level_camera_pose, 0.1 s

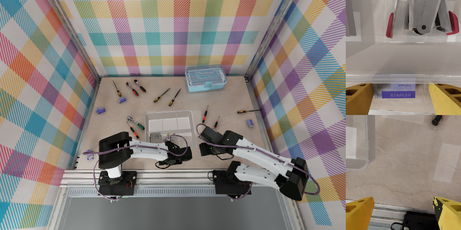R 195 841 288, -4 97 25, 99 0 17, 75. L -20 930 259, -2 98 21, 99 0 10, 68. Camera 950, 0 86 51, 100 1 0
R549710322496597525599500517075 L495732315498598521599500510068

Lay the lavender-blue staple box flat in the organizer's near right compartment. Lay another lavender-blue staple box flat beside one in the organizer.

R549710322496597525599500517076 L492723314499598521600499509069
